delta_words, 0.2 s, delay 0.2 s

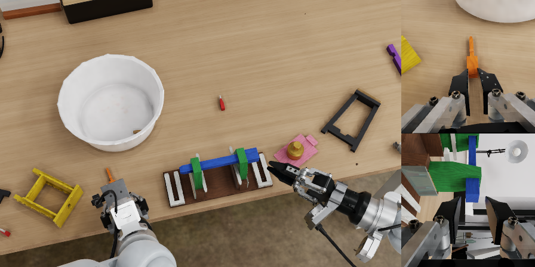R 146 915 385, -89 -1 46, 1 -100 -1, 29. L -181 997 366, -33 64 69, 91 0 42, 12. Camera 1010, 0 89 45, 100 0 0

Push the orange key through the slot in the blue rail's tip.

R right 7 away 2 tipnear 9 ccw 2 open 41 L right 2 up 29 near 3 tipright 1 close 12
